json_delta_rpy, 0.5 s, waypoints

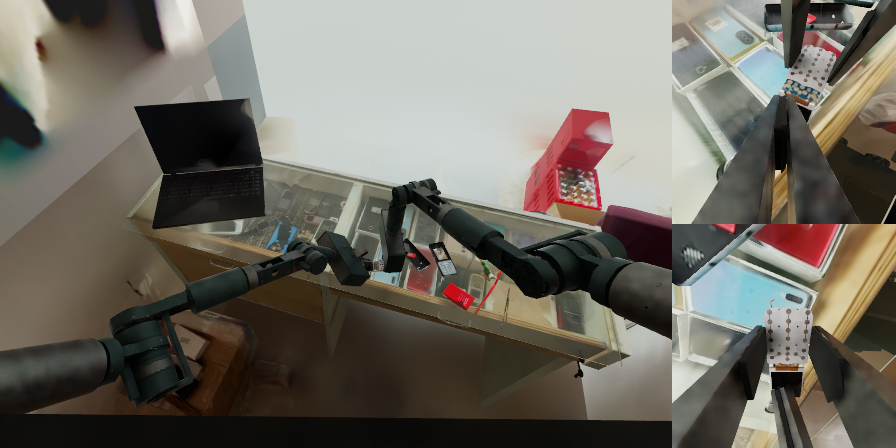R 612 -131 24, 1 -1 -100, -100 -3 0, 34. L 612 -70 23, 32 -62 -71, -89 -46 0, 0. Base. Camera 108 2 832, 63 2 -78, 1 -100 -1

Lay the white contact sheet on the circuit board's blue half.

{"right": {"position": {"x": 2.8, "y": 2.7, "z": -2.9}, "rotation": {"roll": 0.1, "pitch": -0.5, "yaw": 0.5}, "grip": 0.40}, "left": {"position": {"x": -1.9, "y": 2.1, "z": -2.5}, "rotation": {"roll": 1.0, "pitch": 0.9, "yaw": 0.0}}}
